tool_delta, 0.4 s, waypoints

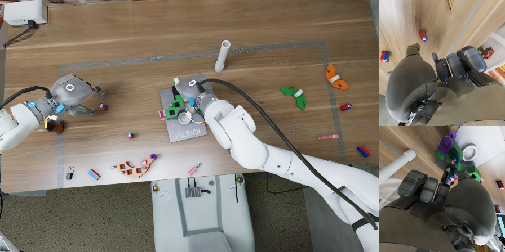R -12 765 206, 2 100 0, 21 -1 -98, 13, tips -50 -150 232, -51 -171 232, -27 -142 136, -6 -143 132, 16 -145 128. L -316 792 207, 2 100 5, 37 -5 93, 40, tips -50 144 227, -50 194 228, -21 153 128, -1 156 123, 20 157 118. Camera 888, 0 99 16, 100 0 0

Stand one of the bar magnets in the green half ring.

R501500509503496500487i500500500 L500500500500500500499t500500500i500499500
